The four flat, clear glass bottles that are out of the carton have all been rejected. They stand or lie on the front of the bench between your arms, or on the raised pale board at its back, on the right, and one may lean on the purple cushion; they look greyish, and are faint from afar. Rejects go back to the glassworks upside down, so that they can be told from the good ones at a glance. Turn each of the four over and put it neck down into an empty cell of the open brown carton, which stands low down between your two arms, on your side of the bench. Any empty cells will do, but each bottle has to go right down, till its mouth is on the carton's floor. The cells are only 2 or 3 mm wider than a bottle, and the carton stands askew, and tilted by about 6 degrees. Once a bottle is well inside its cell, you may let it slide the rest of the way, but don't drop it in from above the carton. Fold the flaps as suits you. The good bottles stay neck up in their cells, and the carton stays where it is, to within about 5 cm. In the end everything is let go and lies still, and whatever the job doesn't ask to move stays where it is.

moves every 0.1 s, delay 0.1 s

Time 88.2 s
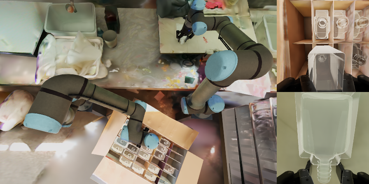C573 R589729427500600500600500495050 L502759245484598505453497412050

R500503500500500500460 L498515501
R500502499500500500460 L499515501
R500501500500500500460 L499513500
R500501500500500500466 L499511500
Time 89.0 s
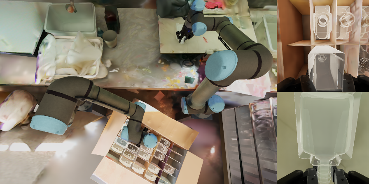C573 R589730427500600500600500495027 L501767245483598505453497412050

R500494501499500500490 L500501500500500500512
R500489502 L501500500500500500508
R500485503498500500490
R500486503
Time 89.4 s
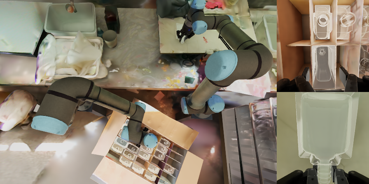C573 R589728428500600499600500495027 L501768245483598505453497412062

R500485504498500501490 L501497500
R500486505 L501494500
R500485505498500500490 L502488500
R501486505 L503485500
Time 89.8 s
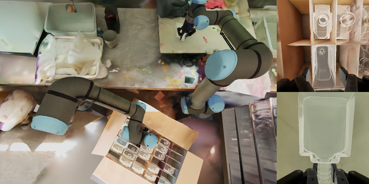C573 R589723429499600497600500495027 L501767245482598505453496412062

R501487505498500500490 L504483499500500499526
R500487506 L504483499500500499526
R500487507498500500490 L503483499500500499525
R500487507 L503483499500500500511
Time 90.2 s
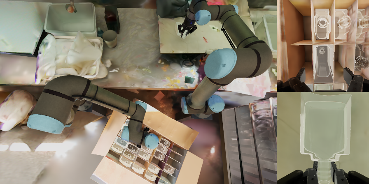C573 R589718431500600495600500495027 L502762245483598505453497412082

R501488508498500500490 L503483499
R500488508 L504482499
R500488509498500501490 L503483499
R501488509 L503483499
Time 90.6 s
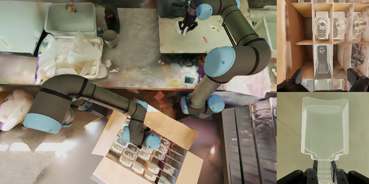C573 R589713433500600492600500495027 L503756245483598506453497412088

R501488509498500500490 L503483499
R501489509 L503483499
R501490510498500500490 L503483499
R500490510 L503483499
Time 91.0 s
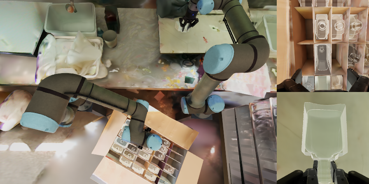C573 R590709437499600490600500495027 L504750245483598506453497412088

R500490511498500500490 L503482499
R501490511 L503483499
R501491512498500500490 L503483499
R501491511 L503483499
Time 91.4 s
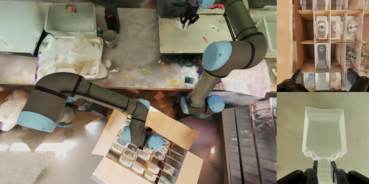C573 R590706440499599488600500495027 L505745244483598506453497412088

R501492512498500500490 L503482499
R501492512 L503482499
R501492512498500500490 L503483499
R501492511498500500490 L503483499
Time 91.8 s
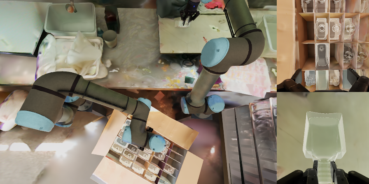C573 R590703445499599486600500495027 L506739244483598506453497412088

R501490509496500500490 L503483498
R501488508495500500490 L503482498
R501486507495500501490 L503483499
R501487507495500501490 L503483499
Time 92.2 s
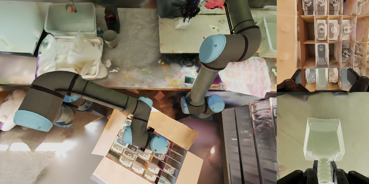C573 R590699448499598481600500495027 L507733244483598506453497412088

R500486504492500501490 L503483499
R500486502488500500490 L503483499
R500485501486500500490 L503483499
R501486501486500500490 L503483499
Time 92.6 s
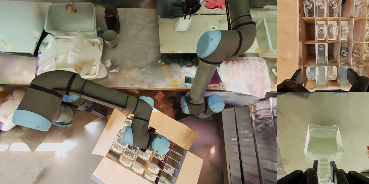C573 R590694449498595470600500495027 L508728243483598506453497412088

R501491500492500500490 L502488499
R501497500497500500490 L501494500
hold
hold
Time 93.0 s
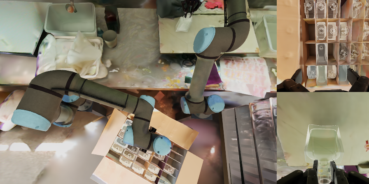C573 R590691449498592461600500495027 L508724243483598506453497412088

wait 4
L504491506499499498500
L516468525497494494500
L531434552494489488500
L538402581492483481500
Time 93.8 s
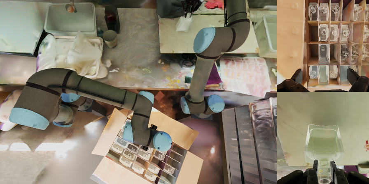C573 R590691449498592461600500495027 L512717249487599502456497410088

L531377603492480476500
L516416571495486483500
L503409577496485481500
L488396586498483478500
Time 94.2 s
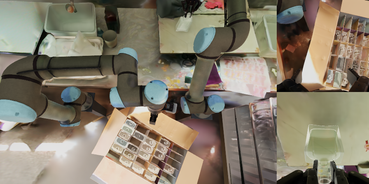C573 R590691449498592461600500495027 L522681278512599493475497403088

L487407578499485480500
L474414566502487482500
L462413563503486481500
L447392573505482476500
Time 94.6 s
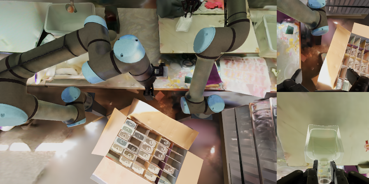C573 R590691449498592461600500495027 L516647306538593498493500400088

L451420547506486481500
L467452526505491489500
L485479510502496495500
L497495503
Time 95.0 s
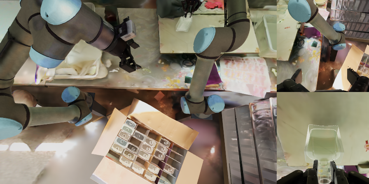C573 R590691449498592461600500495027 L501620323556582511510506401088

hold
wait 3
R498498497500500501490
R495494489499500504490
R489489476498500507490
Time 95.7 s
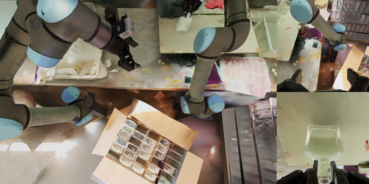C573 R590690448498592461600501495027 L500619323557582511511506401088

R483484462497500511490
R477480449496500514490
R472476438496500517490
R468475429496500520490
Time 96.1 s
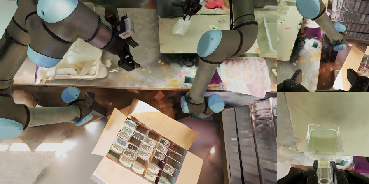C573 R583684434485589458599515495027 L500619323557582511511506401088

R464474423497500522490
R462476418497501523490
R460478415498502523490
R459481413499504524490
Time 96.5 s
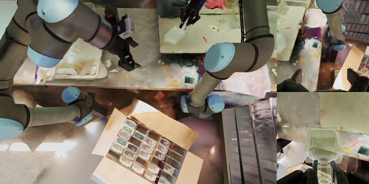C573 R570675406461580455591541494027 L500619323557582511511506401088

R458486415500505524490
R459491419501505524490
R461496426502506523490
R465501433502506521490
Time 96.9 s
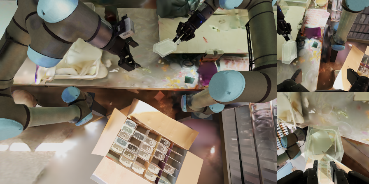C573 R554670375436565459574566489027 L500619323557582511511506401088

R468505441502507519490
R473508450503507517490
R477510459503507515490
R482510468503506511490
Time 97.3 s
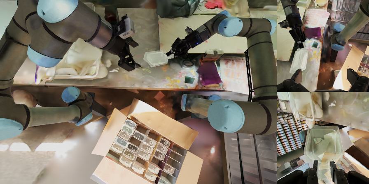C573 R543671354419549467555582487027 L500619323557582511511506401088

R486509477502504508490
R492506487501502505490
R496503496
hold
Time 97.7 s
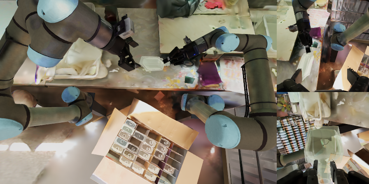C573 R538674346414542472546588487027 L500619323557582511511506401088

hold
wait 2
R498497497501499506490
R495492493503497512490
R494488491505496517490
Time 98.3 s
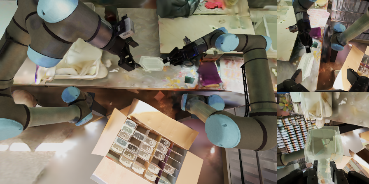C573 R538673345412538471543590488027 L500619323557582511511506401088

R494488492505495517490
R494488492505495517490
R494488492504495517490
R494488491504495517490
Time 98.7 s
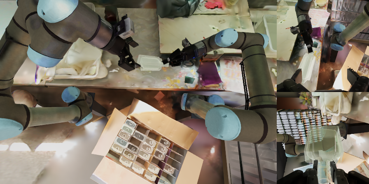C573 R535669342408520468523597496027 L500619323557582511511506401088

R494488492504495517490
R494488491504495517490
R494487491503495518490
R495488491503494518490
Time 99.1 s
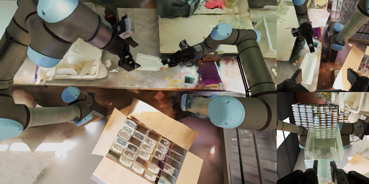C573 R533665339407502463501600501027 L500619323557582511511506401088

R495488491503494518490
R495488491503494517490
R494487491502495517490
R495487491501494517490
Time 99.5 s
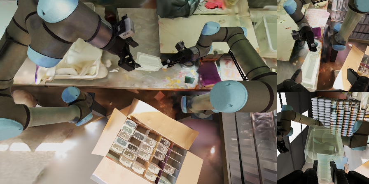C573 R531660336412483456479598505027 L500619323557582511511506401088

R495488490501494518490
R495488490501494518490
R495488491501494518490
R495487491501494518490
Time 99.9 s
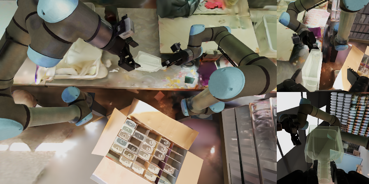C573 R529656333421465449457590504027 L500619323557582511511506401088

R496487491500494518490
R496487491500494517490
R496487492499494517490
R495487491499494518490
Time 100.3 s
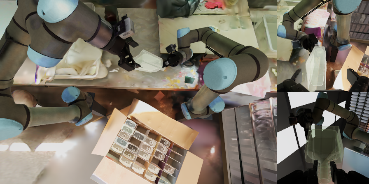C573 R527652329435449444438579501027 L500619323557582511511506401088

R495488491499494518490
R498492495499496512490
R500496498500498505490
hold
